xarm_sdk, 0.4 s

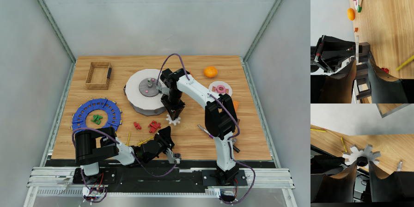R 274 -76 90, -19 15 -97, 55 -81 -23, 23. L 206 -49 79, 64 -72 -26, -22 15 -96, 23. Camera -142 -3 941, 50 2 -86, 2 -100 -2
right.set_servo_cartesian([273.6, -75.8, 90.3, -166.9, 4.1, 35.1])
right.set_gripper_position(220)
left.set_servo_cartesian([205.7, -48.6, 79.4, -105.2, -3.7, -137.3])
left.set_gripper_position(226)

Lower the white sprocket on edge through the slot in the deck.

right.set_servo_cartesian([273.9, -76.0, 90.4, -167.0, 4.1, 35.1])
right.set_gripper_position(0)
left.set_servo_cartesian([206.6, -55.0, 85.8, -103.8, -2.2, -137.8])
left.set_gripper_position(225)
